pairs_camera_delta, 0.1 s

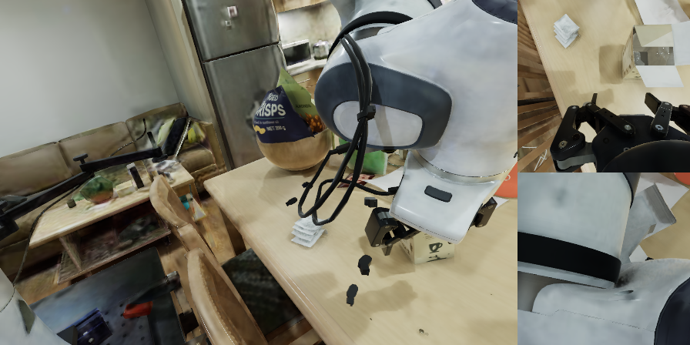R 234 107 447, 19 63 75, 98 -21 -7, 88. Camera 416, -23 -89 -39

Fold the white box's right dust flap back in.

position x=+14 y=-2 z=+7 rotation rx=+1.9 ry=-0.2 rz=-0.7 grip=-1
